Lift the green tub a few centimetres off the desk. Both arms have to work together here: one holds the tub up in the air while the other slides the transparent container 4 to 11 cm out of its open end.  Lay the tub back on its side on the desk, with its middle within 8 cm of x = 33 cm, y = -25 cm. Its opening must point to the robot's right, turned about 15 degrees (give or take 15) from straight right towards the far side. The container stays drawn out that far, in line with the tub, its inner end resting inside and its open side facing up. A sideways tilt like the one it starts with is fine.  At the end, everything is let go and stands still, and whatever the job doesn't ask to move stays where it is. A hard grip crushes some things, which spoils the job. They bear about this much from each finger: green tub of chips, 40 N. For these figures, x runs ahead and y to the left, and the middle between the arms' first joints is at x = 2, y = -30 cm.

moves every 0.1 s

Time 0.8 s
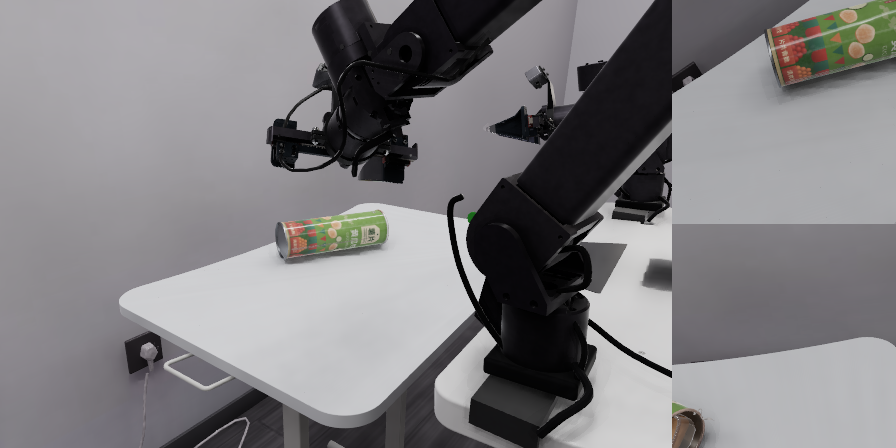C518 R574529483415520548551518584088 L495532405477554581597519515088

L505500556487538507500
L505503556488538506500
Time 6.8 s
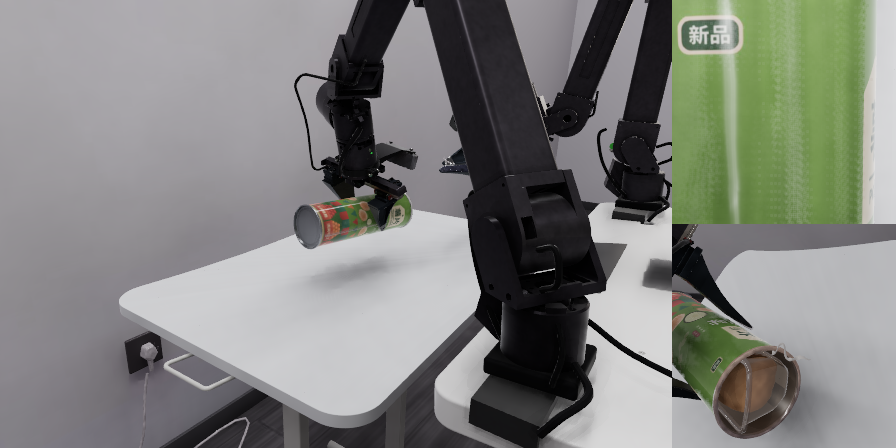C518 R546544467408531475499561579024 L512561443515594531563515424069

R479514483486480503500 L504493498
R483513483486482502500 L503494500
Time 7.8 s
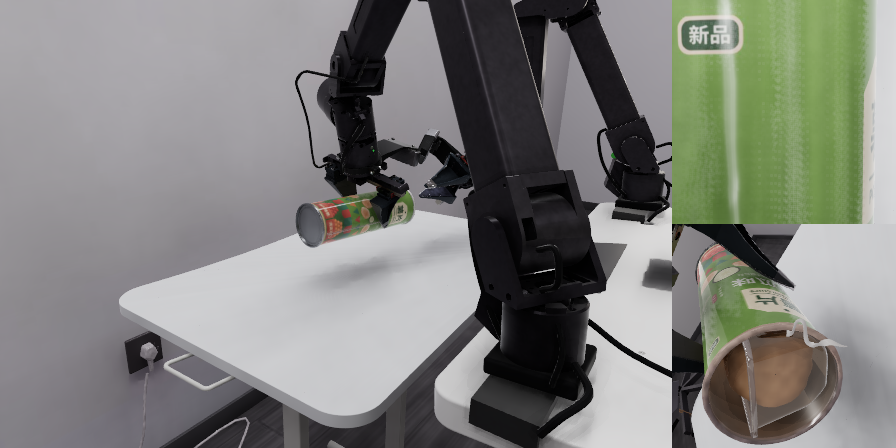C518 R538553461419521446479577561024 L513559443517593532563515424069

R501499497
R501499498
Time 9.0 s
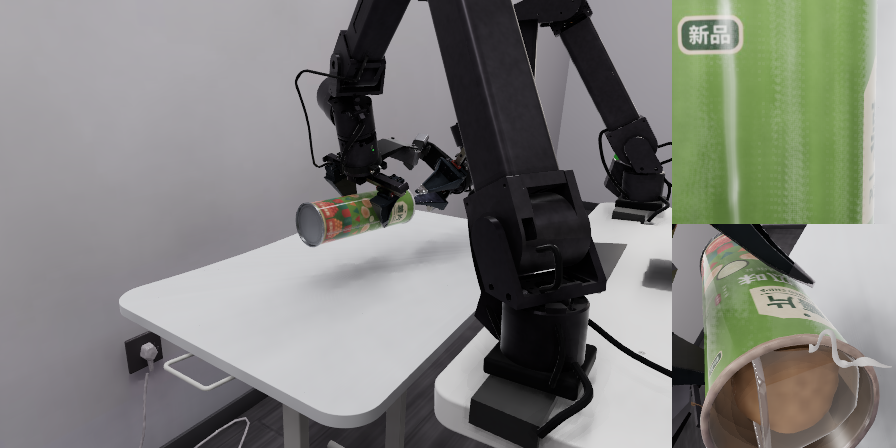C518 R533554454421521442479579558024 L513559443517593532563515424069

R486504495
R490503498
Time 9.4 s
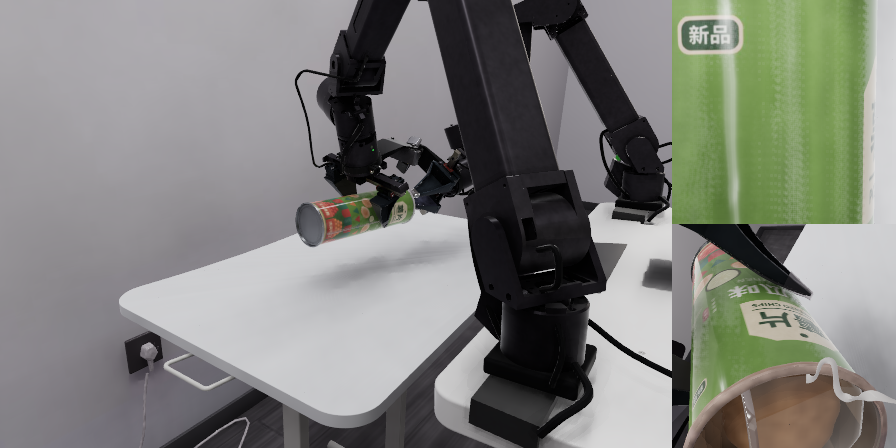C518 R529555452420521443480579558017 L513559443517593532563515424069

R498501501500502500478
R499500501500502500491
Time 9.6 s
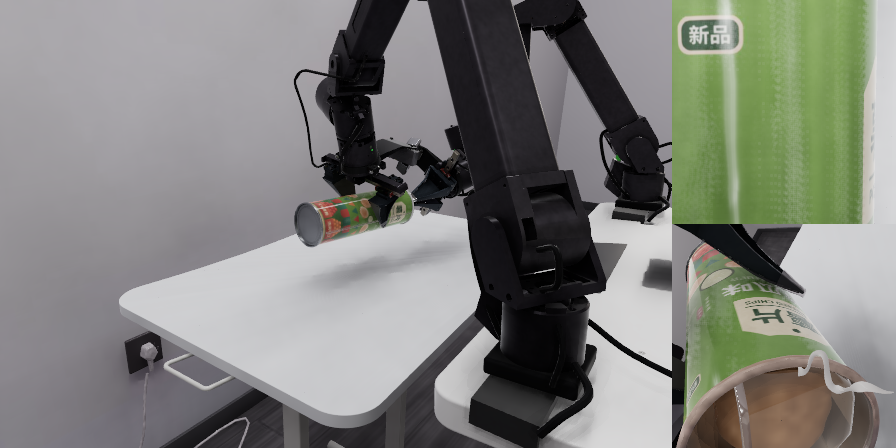C518 R529555452420521444481579558003 L513559443516593532563515424069

R498500501 L502500502
R498500501 L502500502
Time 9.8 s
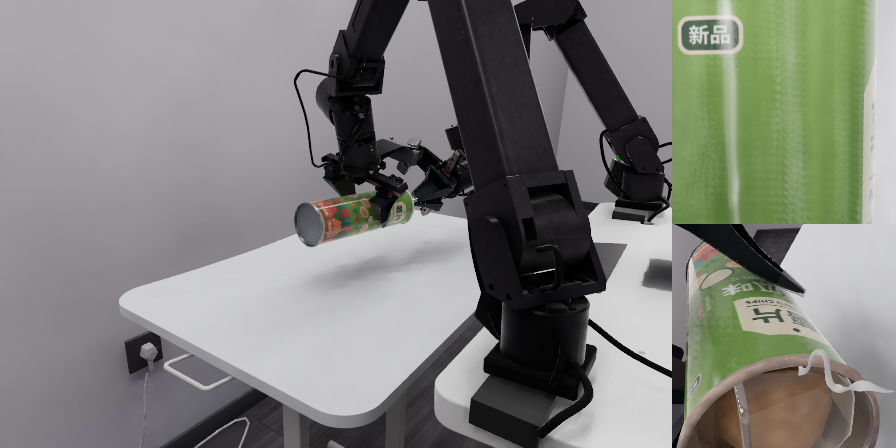C518 R529555452420521444481579558003 L513559443516593532563515424069

R498500501 L502500502
R498499501 L502500501
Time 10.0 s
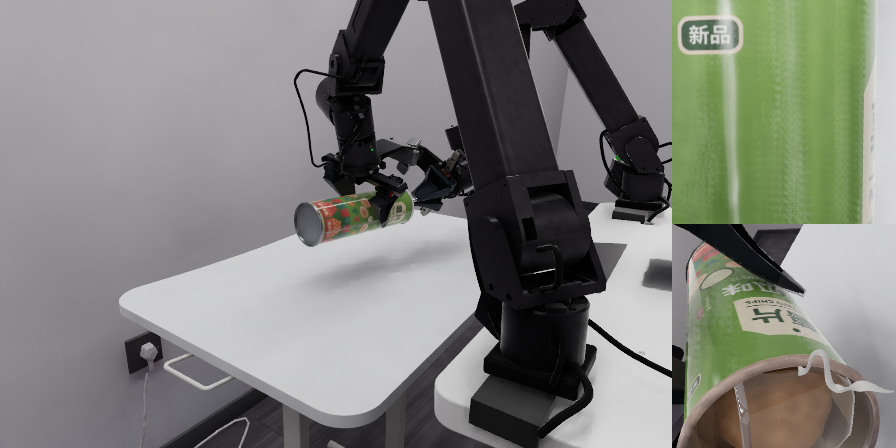C518 R529555452420521444481579558003 L513559443516593532563515424069

L502500501
L502500501
L502500501
L502500501
L502500501
L502500501
L502500501
R502500503 L502500501
R505500505 L502500501
R512500511499500499498 L502500501
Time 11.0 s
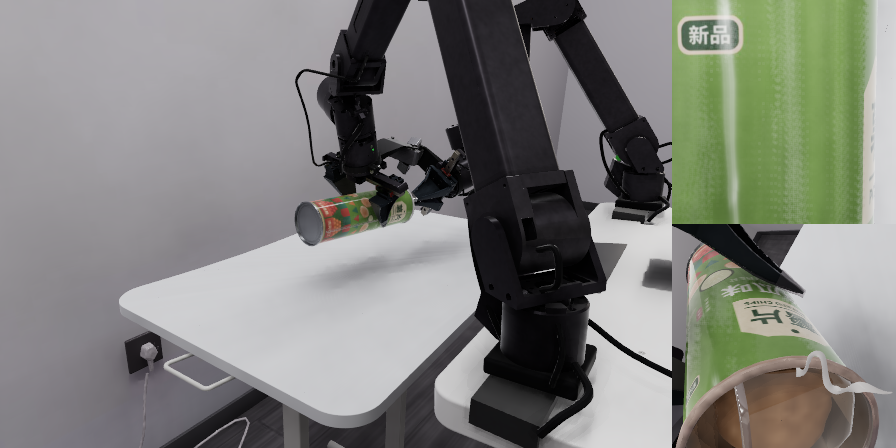C518 R530555453420521444481580557003 L513559444516593533562516423069

R518500515
R523502520498500498498 L497501496
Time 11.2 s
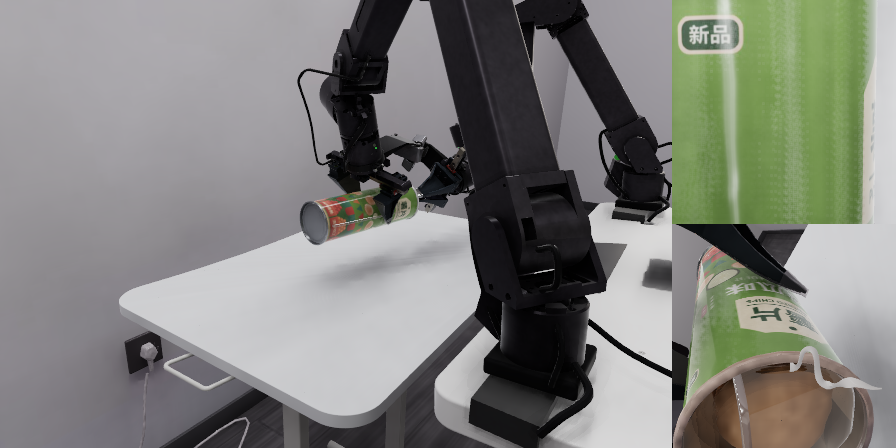C518 R532554455420520443480580557003 L515558445519592534562516423069

R526504523497501496498 L493503494497498502490
R525504521497501496498 L494503494497498502490
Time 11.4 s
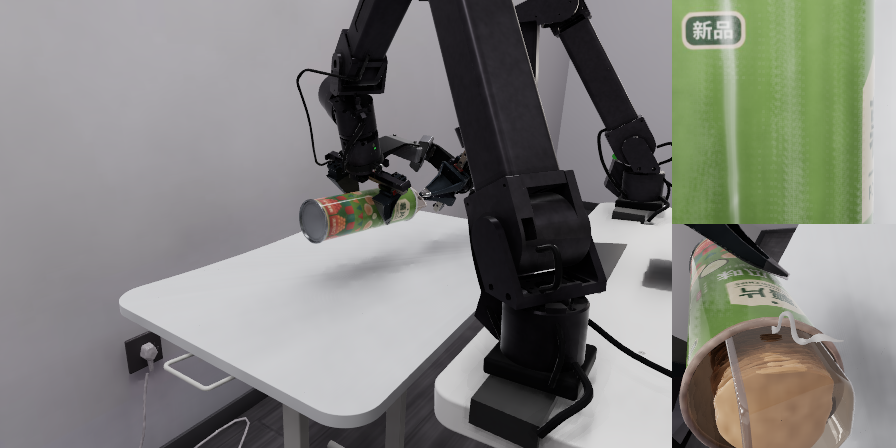C518 R538555460420521444482582555003 L514558444518592534563516424069

R523502518498500497498 L495502495498499502490
R518501513 L497502496
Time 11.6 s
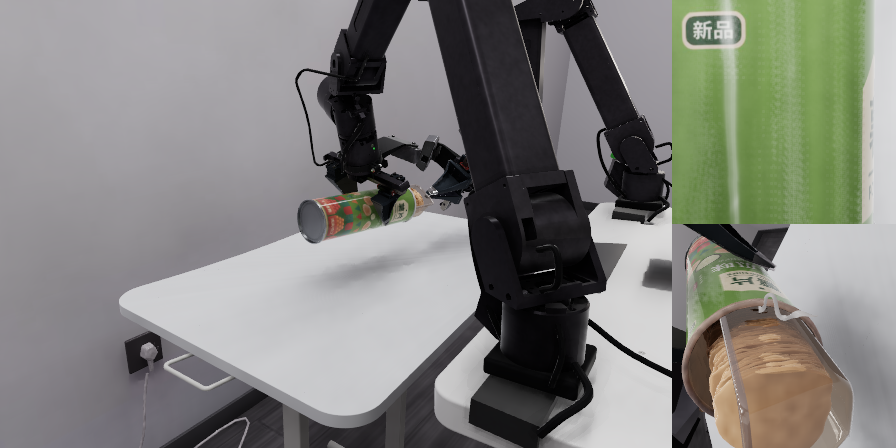C518 R540555463420521444484582554004 L514559444518593533563515424069

R514501508 L498502497
R509501503 L499501499
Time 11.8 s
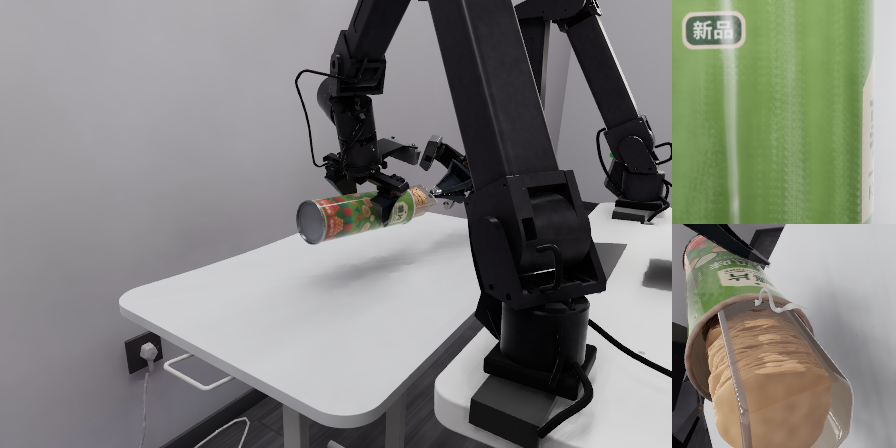C518 R543555465420522444485583554003 L513559443517593532563515424069

R505500501
R504499500
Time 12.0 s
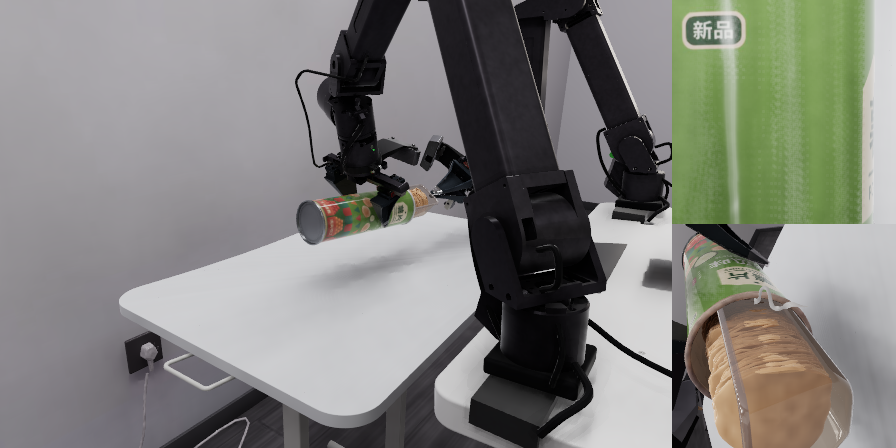C518 R543555465420522444485582554003 L513559443517593532563515424069

R504499500
R504499499
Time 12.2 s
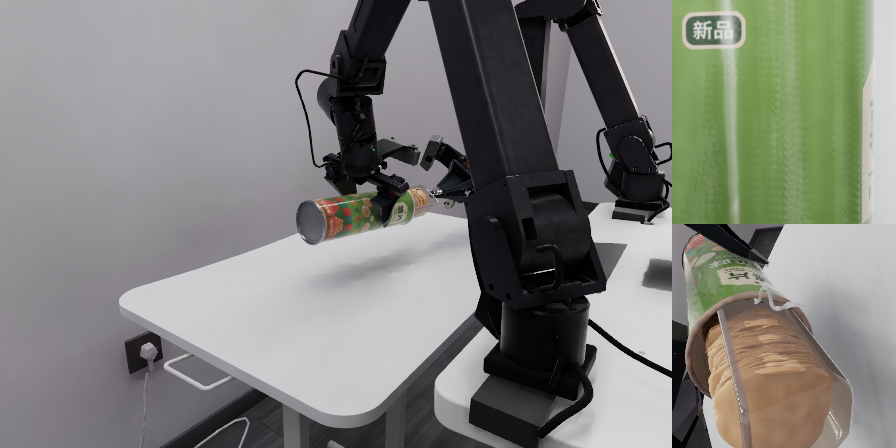C518 R543555465420522444485582554003 L513559443517593532563515424069

R504499499
R503499499
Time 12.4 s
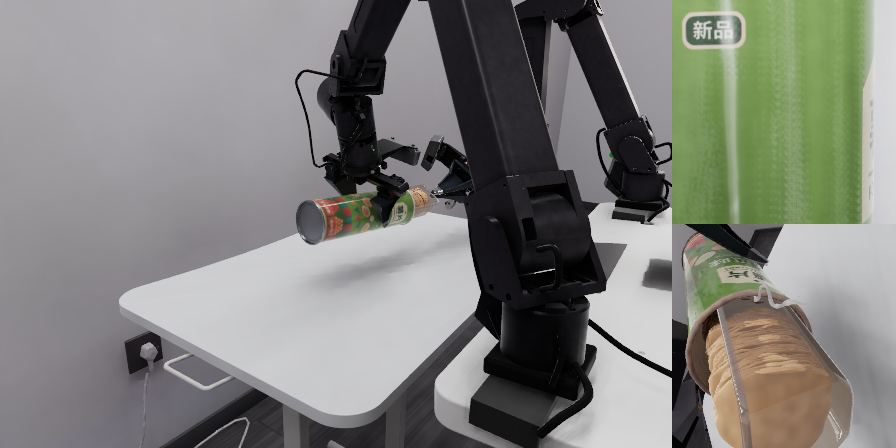C518 R543555465420522444485583554003 L513559443517593532563515424069

R502499499
R501499498
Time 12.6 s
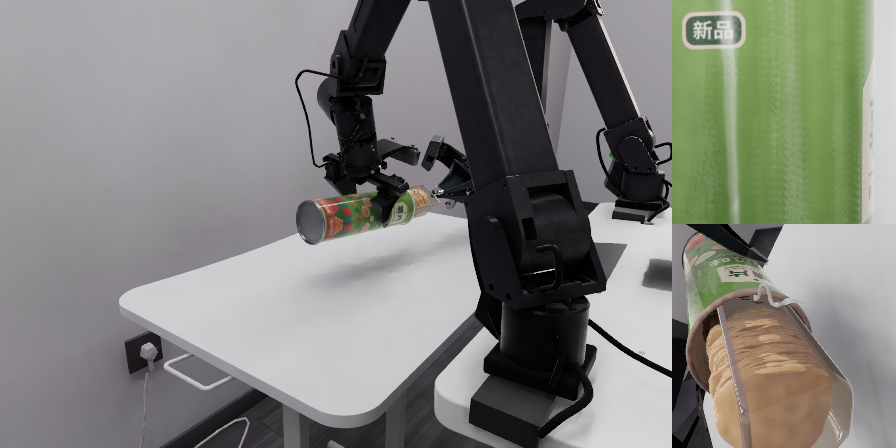C518 R544555465420522444485583554003 L513559443517593532563515424069

R501499498
hold
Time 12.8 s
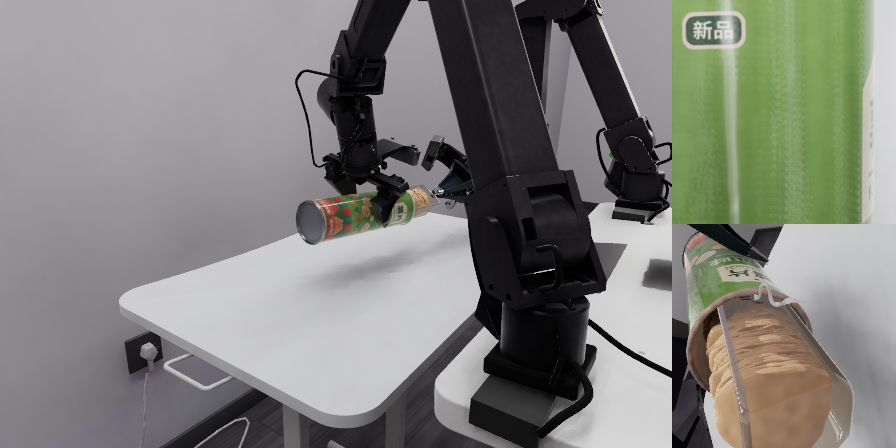C518 R544555465420522444485583554003 L513559443517593532563515424069

hold
hold
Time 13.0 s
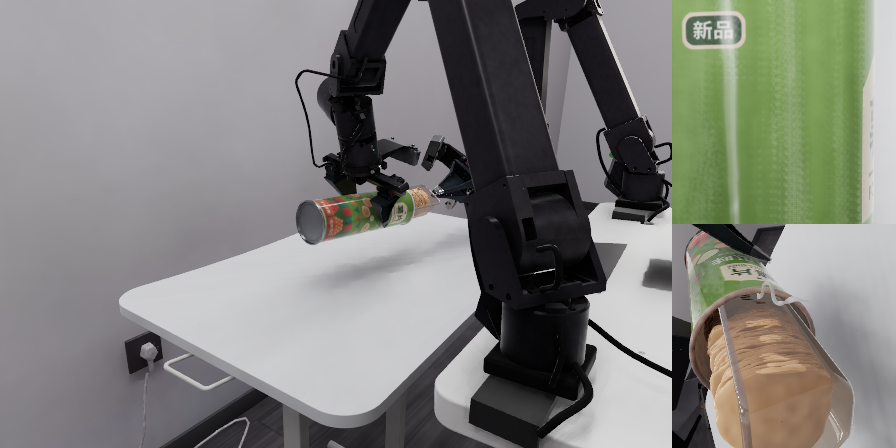C518 R544555465420522444484583554003 L513559443517593532563515424069

hold
hold
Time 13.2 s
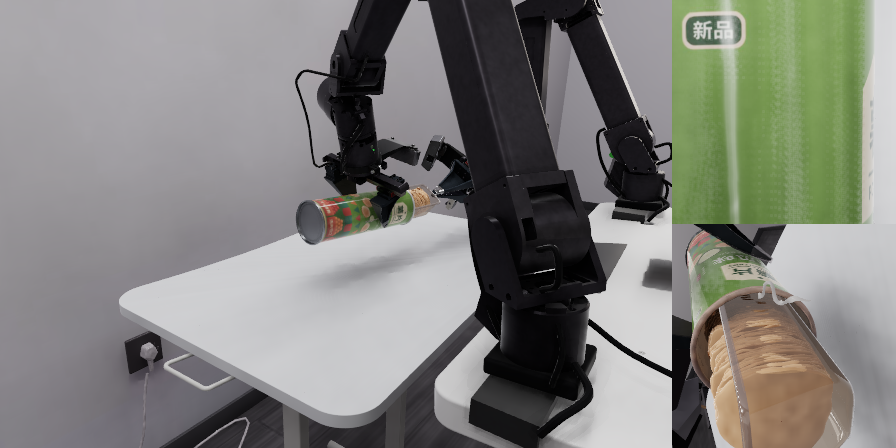C518 R544555465420521443484583554003 L513559443517593532563515424069

R500500500500500500520
R500500500500500500520
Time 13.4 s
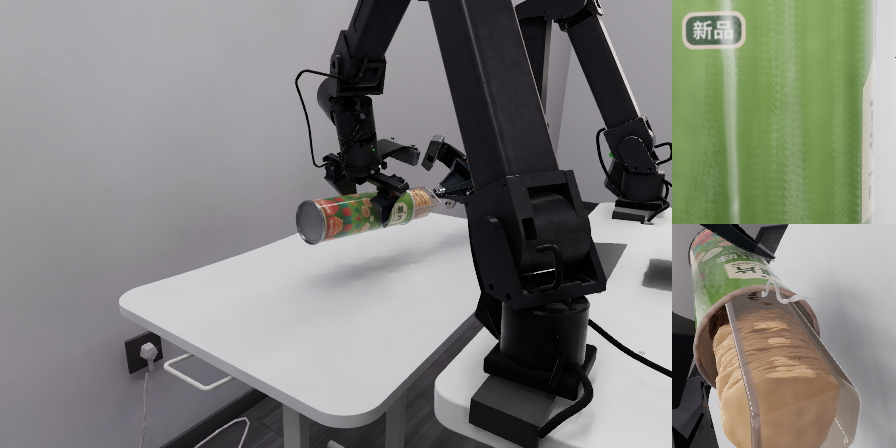C518 R544555464421521443483583553015 L513559443516593532563515424069

R500501501500500500514
hold
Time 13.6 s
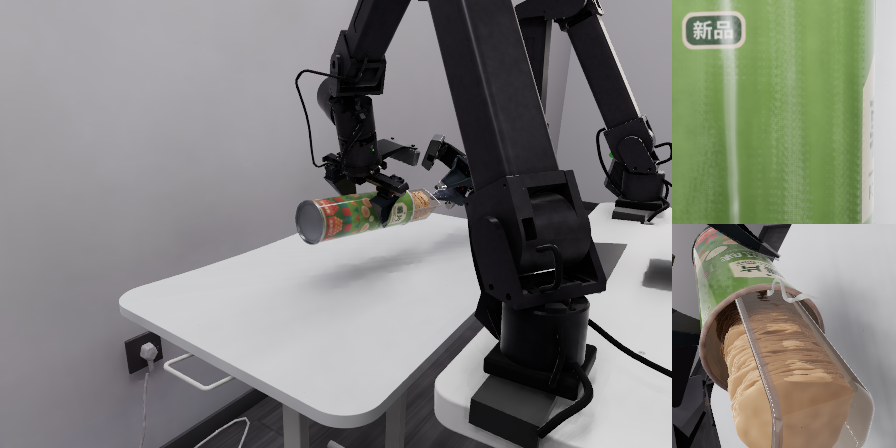C518 R544554464421520442483583553022 L513559443516593532563515424069

R499502501
R500502501
R500502501
R503501504
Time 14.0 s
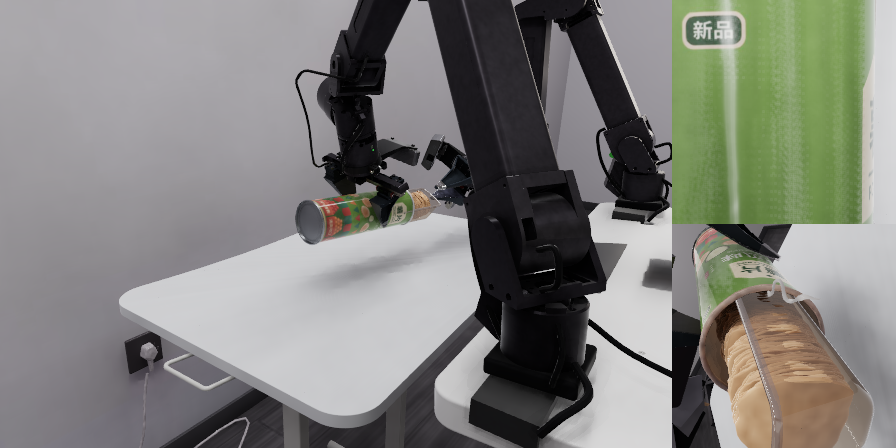C518 R544555465421521443483583553022 L513559443516593532563515424069

R507501507
R513493511500500499540 L503504497500495499490
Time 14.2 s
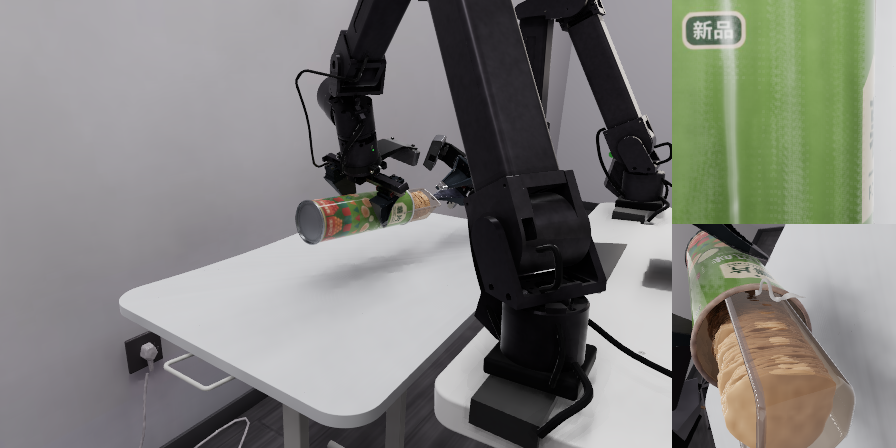C518 R545554467420521444484583554029 L513559443516593532564515424069

R517486511499499500540 L506508493500490499490
R515483508499499500540 L508517489501482499490
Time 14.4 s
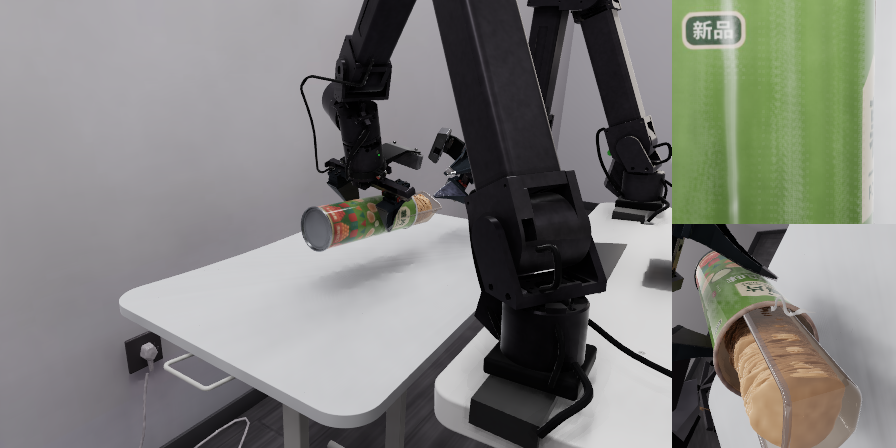C518 R548551470420521444484582554062 L515562441515593533569515429069

R511483503499499500533 L506522489502477499490
R506485500499498500520 L503527492502474499490
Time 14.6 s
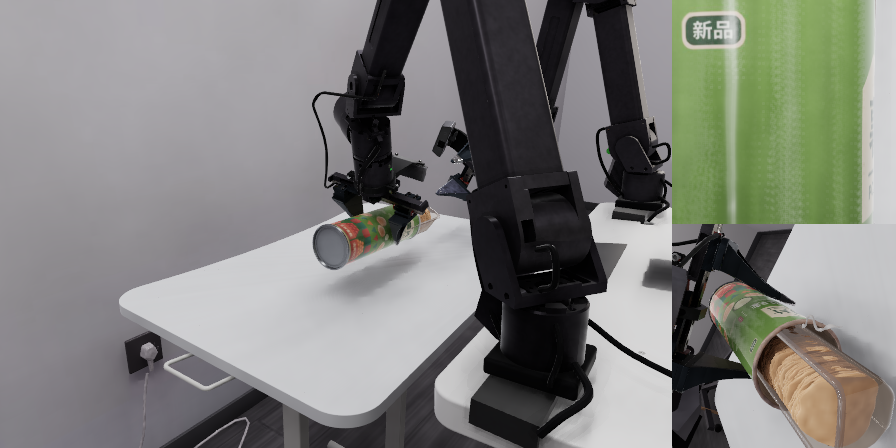C518 R550548471420521444484582555084 L517567438511593535578514439069

R503489499498498500507 L500528496503473500490
R502494498 L498522500502482501490
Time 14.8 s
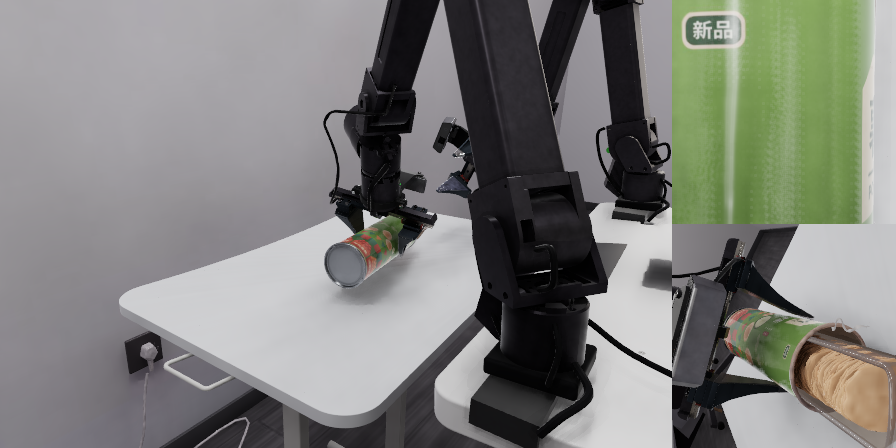C518 R550547471420521444484583554088 L518572437506593537586515451069

R502497498 L497519501501491501490
R501497498 L497513501501497501490
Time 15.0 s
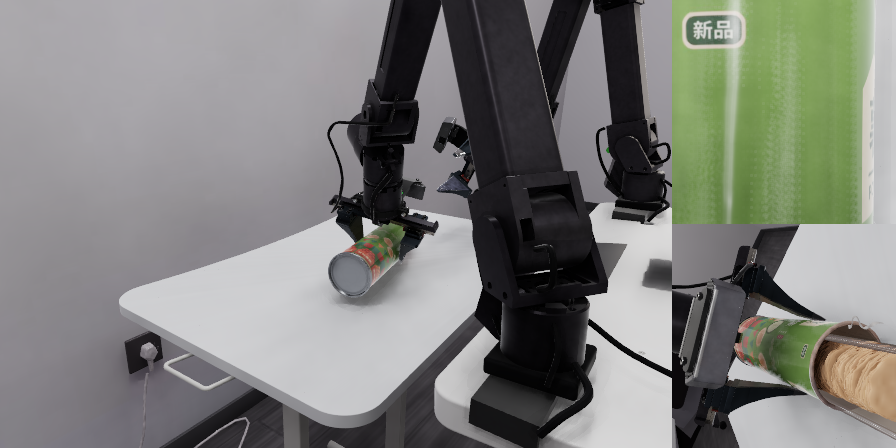C518 R550547471420521444484583554088 L518574437504592539588515455069

R501497499 L497510499
R501498499 L497506499500499501520
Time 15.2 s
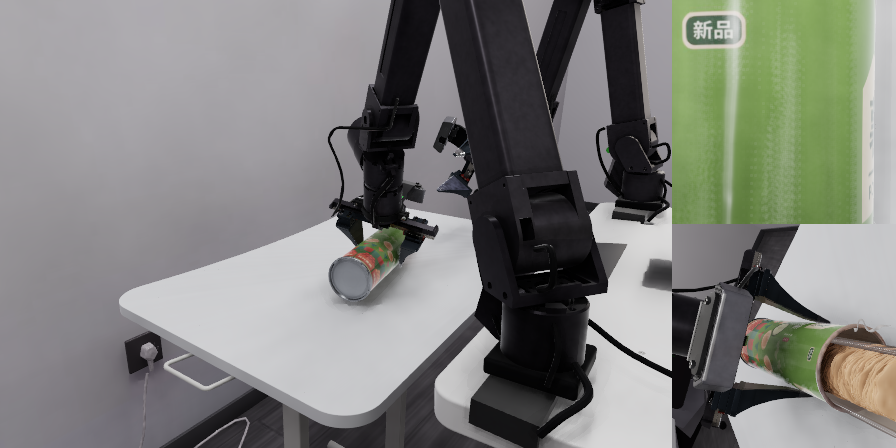C518 R550547471420521443484583554088 L518575438504592539588516455072

R501498498 L497504499499499501520
R500498499 L498504498499499501514
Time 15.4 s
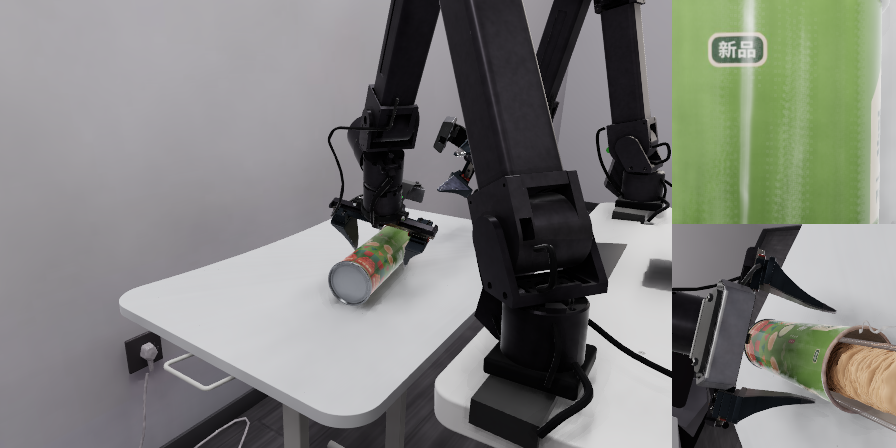C518 R550546470420521443484583553088 L518575438504591540588516455087

L498505497
L498505496
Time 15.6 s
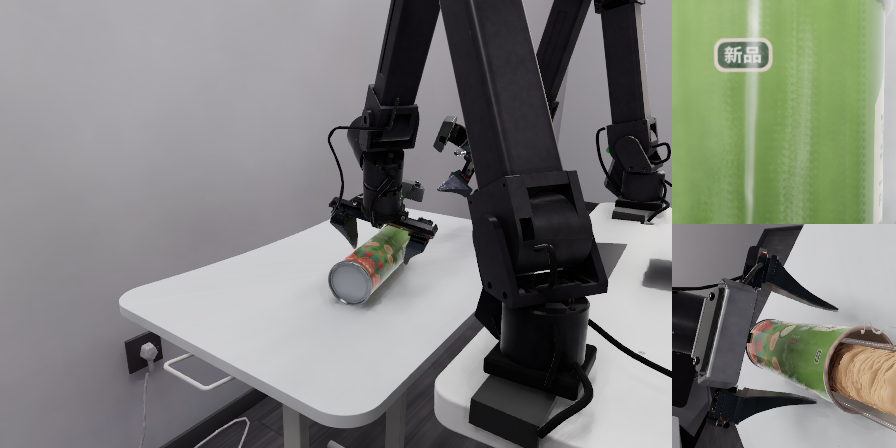C518 R550546470421521443483583553088 L517575438504591541588516455088

L498505495
L498505496
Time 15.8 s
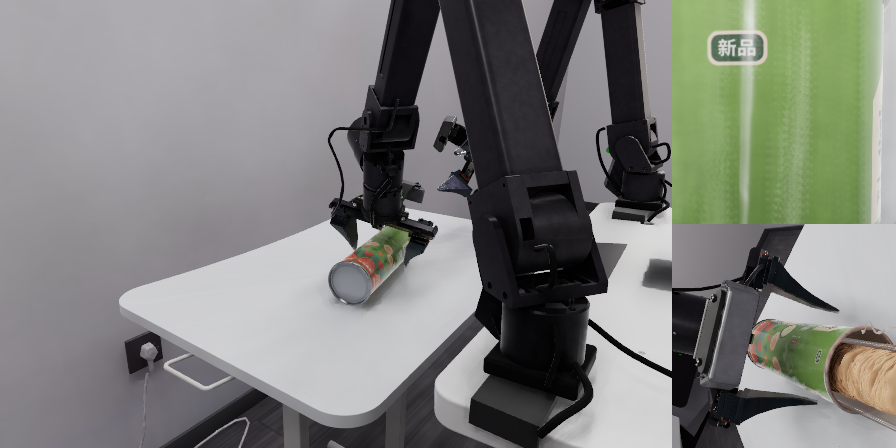C518 R550546470421520443483583553088 L517575438503592540588516455088

L498504497
L499502498
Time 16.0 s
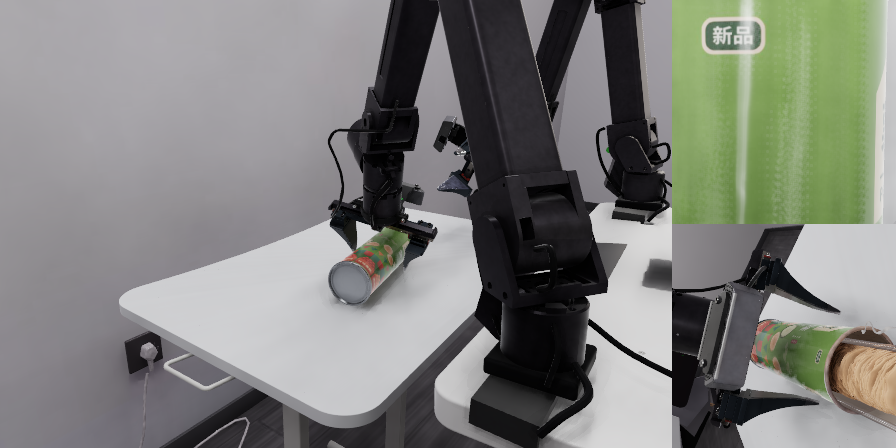C518 R550546470421520443483583553088 L517576438503592539588516455088

hold
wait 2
L500493496
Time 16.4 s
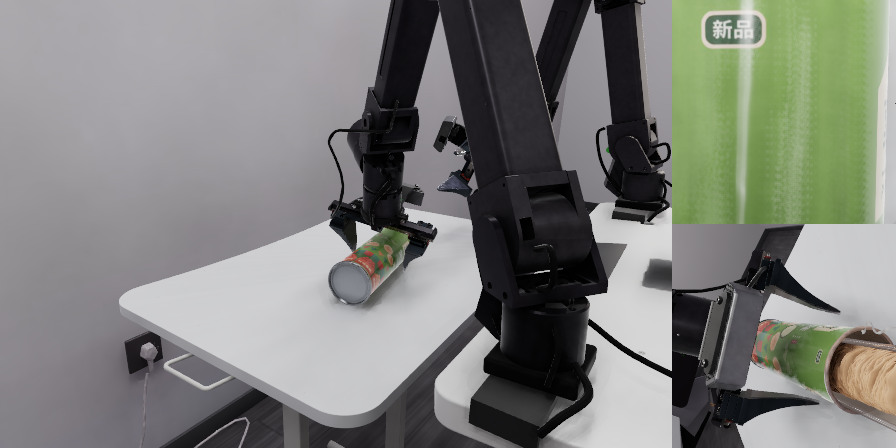C518 R550546470421520443483583553088 L517576437503592539588516456088

L500485493
L499471489
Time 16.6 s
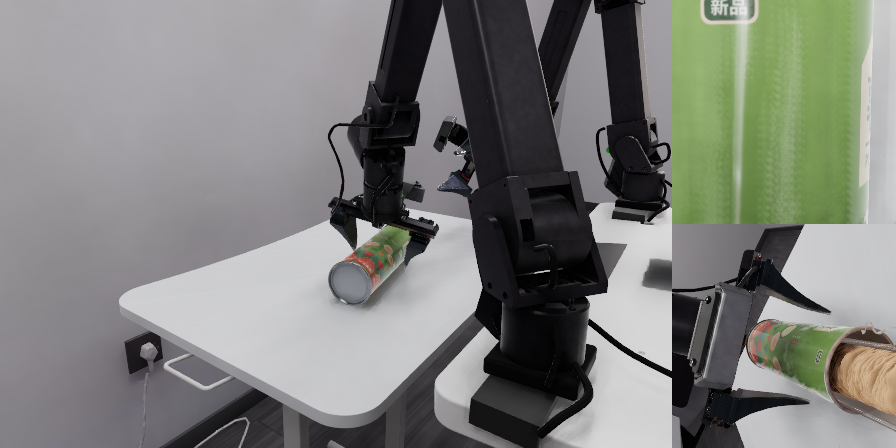C518 R550546470421520443483583553088 L517573435503592539588516456088

L499463486
L499461483
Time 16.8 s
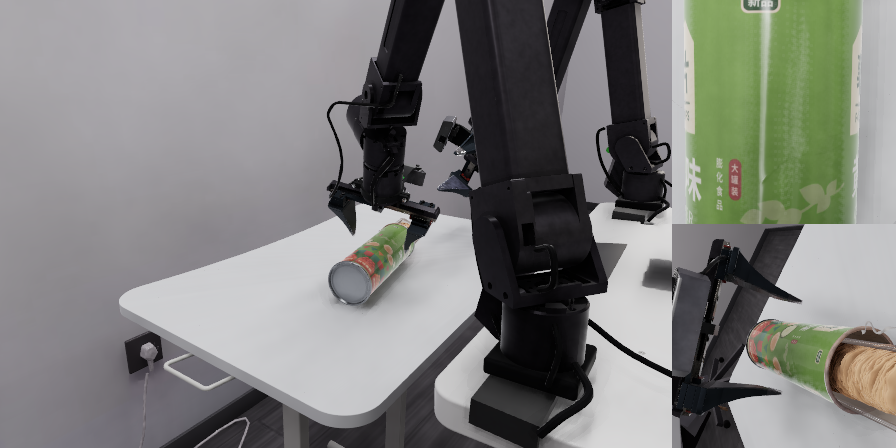C518 R550546470421520443483583553088 L517567434502592539589517457088

L501462481
L501471485
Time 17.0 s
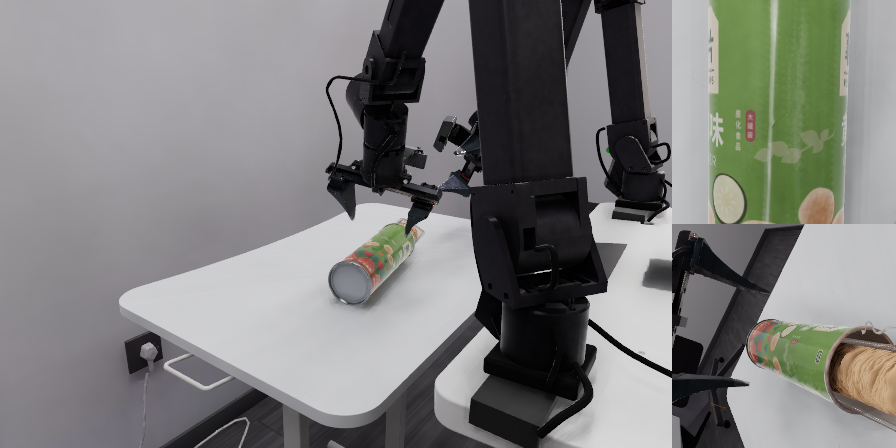C518 R550546470421520443483583553088 L516559431502592540589517457088

L502480489
L502490494
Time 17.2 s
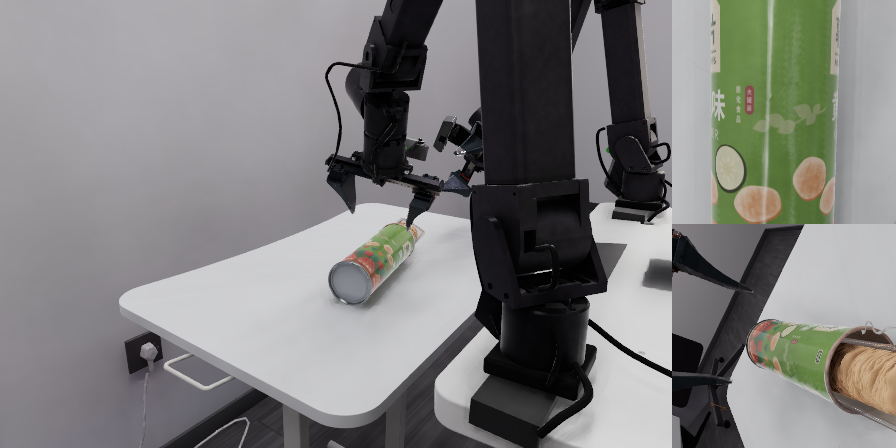C518 R550546470421520443483583553088 L516556428502592538589516457088

L502494499
L502497501
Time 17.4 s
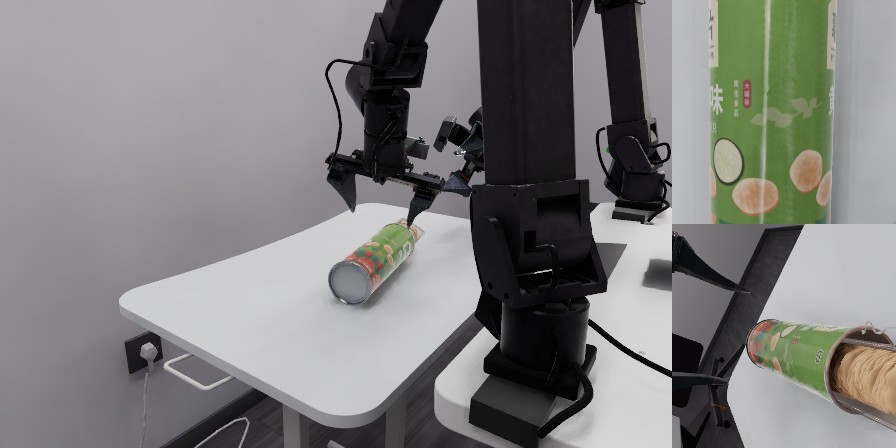C518 R550546470421520443483583553088 L516555427502592538589516457088

L502496502
L502496502
L502496502
